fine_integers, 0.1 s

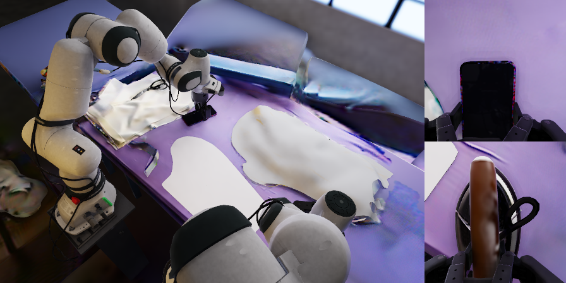R 317 -377 105, -1 0 -100, 59 -81 -1, 40. L 590 323 5, 0 -1 -100, -30 -95 1, 73. Camera -84 -364 1060, 45 41 -80, 67 -74 0
31665,-37682,10485,-29841,-9649,62,3986,58966,32253,504,30993,-4799,-4,7251

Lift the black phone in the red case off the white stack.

31754,-37692,10686,-29850,-9648,38,0,58967,32257,506,30988,-4811,7,3272
